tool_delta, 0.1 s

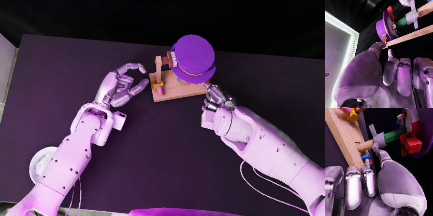R 128 874 320, -72 21 66, -37 -92 -11, 35, tips -49 -73 200, -45 -117 200, -24 -78 97, -4 -79 90, 16 -86 80. L -51 764 299, 97 -8 23, -21 17 96, 21, tips -42 85 193, -41 113 193, -24 82 99, -5 83 92, 16 87 82. Camera 953, 0 97 26, 100 0 0

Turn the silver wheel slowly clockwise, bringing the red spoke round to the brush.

R506502499500500500502t500500500i500500500 L500500500500500500502t500501500i500500500m500500500r500500500
